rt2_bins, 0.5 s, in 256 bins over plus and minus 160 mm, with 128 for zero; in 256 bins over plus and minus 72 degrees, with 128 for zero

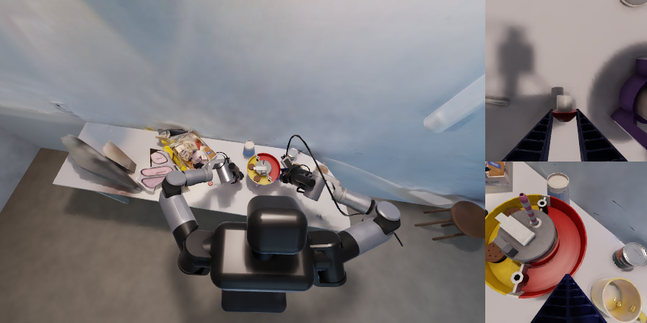R 419 -140 213, 57 41 -71, 62 -78 5, 0. L 408 109 50, 21 -18 -96, 24 -94 23, 31. Camera -1 53 1270, 40 2 -92, 2 -100 -1

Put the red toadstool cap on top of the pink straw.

0 129 51 86 142 109 117 255 144 156 206 125 160 158 255
